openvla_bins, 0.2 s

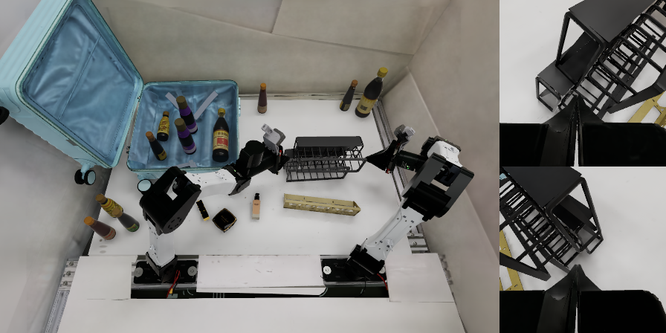R 427 -30 973, -80 -33 50, 59 -53 60, 0. L 131 -31 971, 78 -38 50, 62 51 -59, 0. Camera 953, -1 -50 -87

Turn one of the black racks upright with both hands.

120 129 128 129 128 128 0 138 130 127 127 128 128 0
